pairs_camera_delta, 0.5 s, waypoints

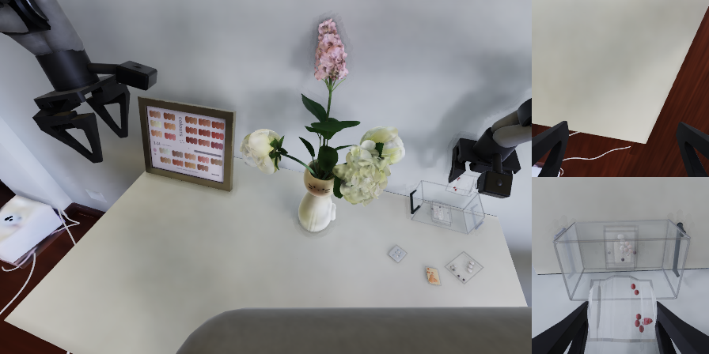R 456 9 602, 4 64 76, -93 -26 26, 51. L -251 -56 420, 15 83 54, 2 55 -84, 86. Base. Camera 575, 0 -70 -72

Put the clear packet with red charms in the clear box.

R: position x=+3 y=+47 z=+46 rotation rx=-0.3 ry=-0.5 rz=-1.4 grip=-1 | L: position x=+0 y=+0 z=+0 grip=+1 | base forward=+0 left=+0 turn_left=+0.0
